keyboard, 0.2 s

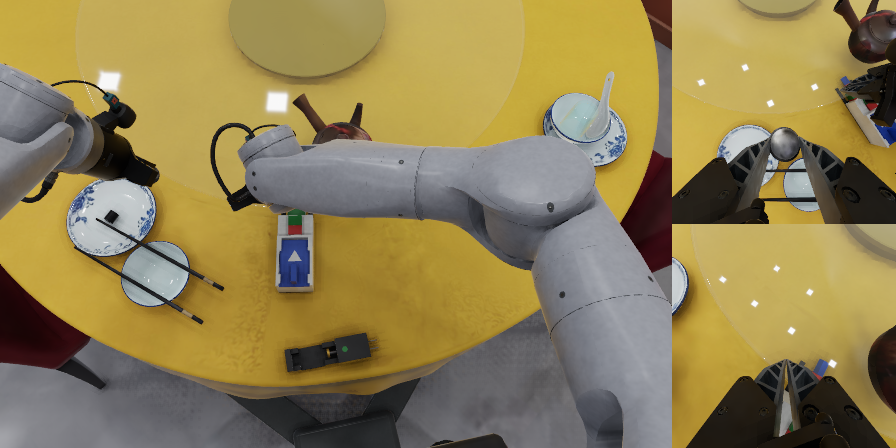R -124 794 390, -20 92 34, 85 -1 52, 0. L -303 691 367, 15 95 27, 88 0 -48, 34. Camera 856, 0 93 38, 100 0 0

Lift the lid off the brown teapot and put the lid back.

R> d10 r36 w5 i1 j1 L> x11
